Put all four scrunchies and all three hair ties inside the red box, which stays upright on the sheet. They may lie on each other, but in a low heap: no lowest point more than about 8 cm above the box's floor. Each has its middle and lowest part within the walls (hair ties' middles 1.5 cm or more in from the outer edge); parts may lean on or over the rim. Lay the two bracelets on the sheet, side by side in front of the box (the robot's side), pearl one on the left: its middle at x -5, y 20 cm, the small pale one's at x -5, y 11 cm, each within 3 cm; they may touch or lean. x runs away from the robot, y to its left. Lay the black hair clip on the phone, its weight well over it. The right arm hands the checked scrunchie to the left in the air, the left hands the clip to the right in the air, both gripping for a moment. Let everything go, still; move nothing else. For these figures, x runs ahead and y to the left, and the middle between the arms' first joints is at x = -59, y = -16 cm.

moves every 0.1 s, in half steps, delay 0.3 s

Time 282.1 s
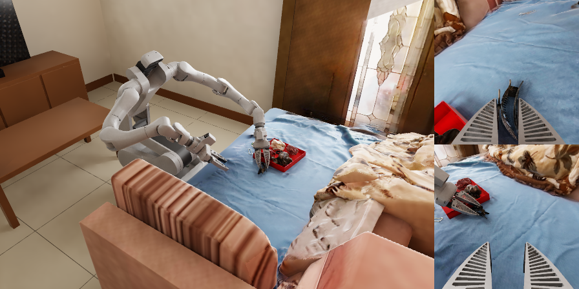C534 R509766600574567508511500401061e369725590 L566802639506565424402519509036e506715762

L500458506
L502436510
L502424512
L504430512
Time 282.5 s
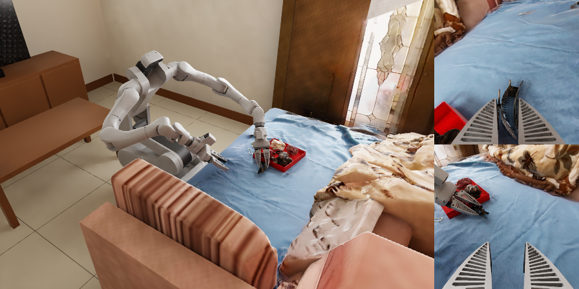C534 R509766600574567508511500401061e369725590 L566800639506566425402519509036e506714763

L502440510
L502464506e496496514
L502482502e496504506
L496506502
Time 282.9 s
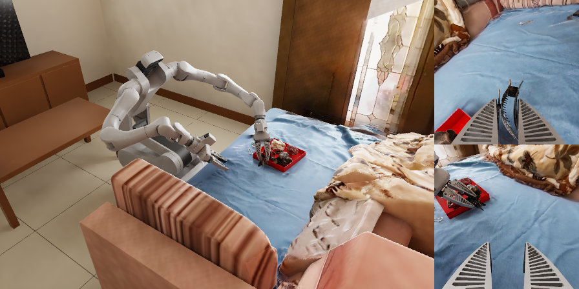C534 R509766600574567508511500401061e369725590 L566788641506566425402519509036e506709768

L496504500
hold
hold
R504500506492494498500 L494496498502498504507
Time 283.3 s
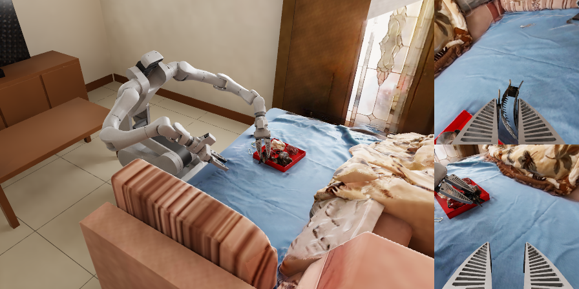C534 R509766600574567508511500401061e369725590 L566784641506565424402519509036e506708769

R510500512486486496500 L488492494504494506500
R517498521478480493500 L482484487504492510500
R521494523472478489500 L481482485504492512500
R521494529470476489500 L479478483506490514500
R521494527470476489500 L475476481508488514500
